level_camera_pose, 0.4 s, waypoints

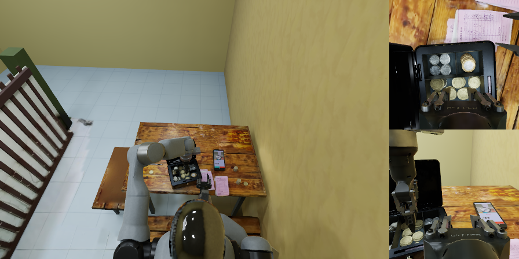R 89 1130 615, 4 30 95, 100 0 -4, 39. L -28 1181 662, 0 100 0, 19 0 -98, 35. Camera 1252, 2 75 66, 100 -3 0
R522783404504530595600500496039 L493795415500600500519500402035

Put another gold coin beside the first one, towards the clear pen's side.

R522783404504530595600500496040 L494803416500600500520500402034
